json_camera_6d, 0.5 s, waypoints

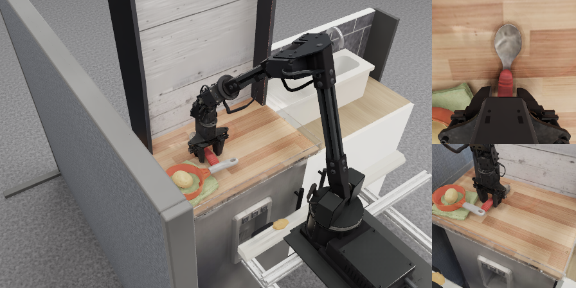R -16 21 971, -1 72 70, 86 -36 38, 36. Camera 701, 0 -73 -69
{"arm": {"position": [-0.016, 0.021, 0.971], "rotation": [-0.518, -0.598, 0.611, 0.855, -0.355, 0.377], "gripper": 0.036}}

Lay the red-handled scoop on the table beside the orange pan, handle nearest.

{"arm": {"position": [-0.014, 0.007, 0.964], "rotation": [-0.534, -0.591, 0.605, 0.846, -0.365, 0.390], "gripper": 0.000}}
